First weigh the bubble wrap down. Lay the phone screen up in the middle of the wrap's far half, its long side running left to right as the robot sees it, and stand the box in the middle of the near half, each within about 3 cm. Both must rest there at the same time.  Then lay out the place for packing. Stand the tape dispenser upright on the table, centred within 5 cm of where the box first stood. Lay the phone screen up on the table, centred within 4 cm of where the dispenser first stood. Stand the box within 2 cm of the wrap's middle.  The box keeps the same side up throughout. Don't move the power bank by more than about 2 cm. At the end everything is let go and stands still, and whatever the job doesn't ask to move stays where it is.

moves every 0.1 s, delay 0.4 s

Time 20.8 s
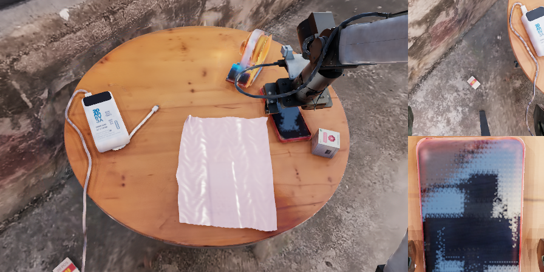C554 R557628363493595532598501518097 L401554306497588547600500507098

hold
hold
R500502500
R500504500
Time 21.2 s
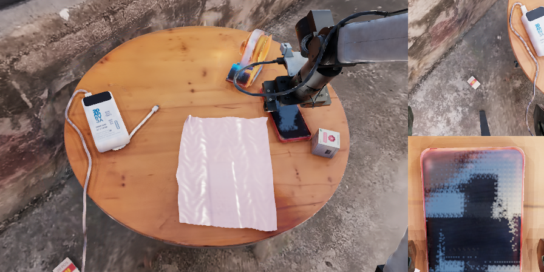C554 R556628365494594533598501517097 L401554306497588547600500507098

R500504499
R500503499
R500502498
R500502498
R500502498
R500502498
R500502497
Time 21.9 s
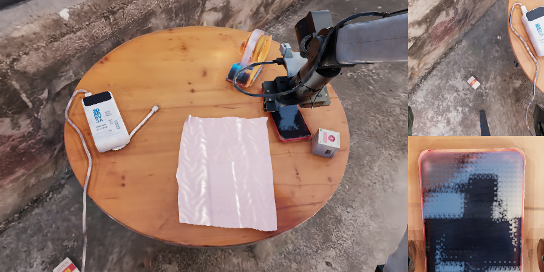C554 R556628365494594533598500517097 L401554306497588547600500507098

R500502497
R500502497
R500502497
R501502497
R501501498
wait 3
R500502500
R500504500
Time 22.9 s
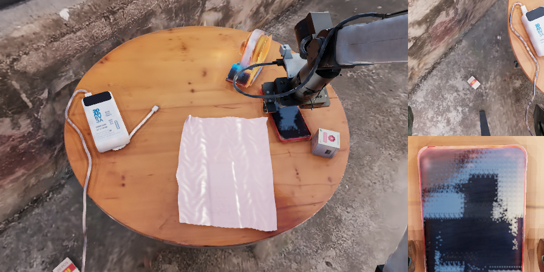C554 R556629365494594533598500517097 L401554306497588547600500507098

R500504500
R500503500
R500502500
hold
R500502500500500500460
R500502501500500500460
R500502501500500500460
R501502500500500499460
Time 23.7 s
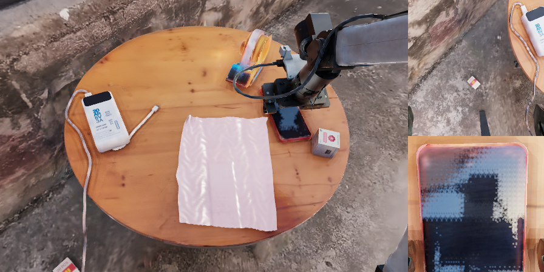C554 R556629364494594533598500517097 L401554306497588547600500507098

R501501500500500500460
R501501500500500500460
R499492501
R498482502
